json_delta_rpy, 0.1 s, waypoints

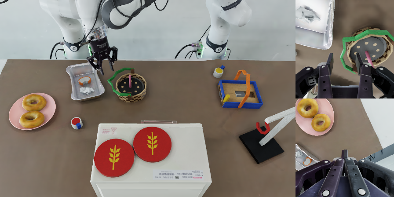R 343 -608 326, 0 0 -100, -50 -87 0, 0. L 340 -186 126, 22 15 -96, -55 83 1, 45. Camera 1059 -40 887, -59 4 -80, 2 100 3

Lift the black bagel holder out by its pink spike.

{"right": {"position": {"x": 0.4, "y": -0.7, "z": -0.2}, "rotation": {"roll": -0.1, "pitch": -0.3, "yaw": -0.2}}, "left": {"position": {"x": 10.4, "y": 83.6, "z": 13.2}, "rotation": {"roll": 3.1, "pitch": -5.0, "yaw": 0.4}, "grip": 0.51}}
